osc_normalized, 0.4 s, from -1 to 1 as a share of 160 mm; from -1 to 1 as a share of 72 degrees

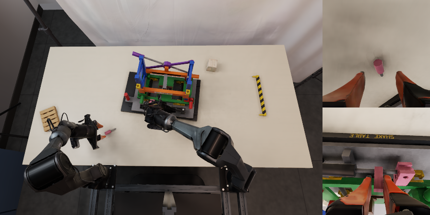R 323 36 83, 47 -7 -88, 12 99 -1, 18. L 198 319 55, 18 -33 -93, 93 36 5, 43. Camera 2 -3 980, 33 3 -94, 2 -100 -3

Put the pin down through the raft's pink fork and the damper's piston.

[-0.003, -0.009, -0.005, -0.006, 0.002, -0.002, 0.66, 0.006, -0.041, -0.123, 0.032, 0.054, 0.078, 0.12]
